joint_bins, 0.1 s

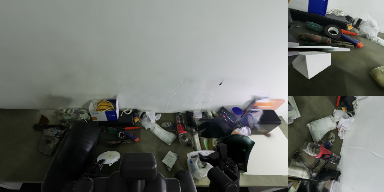R joints 21 -21 -63 -154 10 75 93, 260 -430 270, 76 31 -57, 38 -93 0, 107. L joints 81 37 23 -148 -40 5 -5, 224 262 93, 81 -28 -52, -58 -17 -80, 9. Camera -118 -17 1206, 67 -1 -74, 1 -100 2

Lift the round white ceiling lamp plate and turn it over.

128 128 128 128 128 128 128 255 127 129 137 125 148 127 116 0
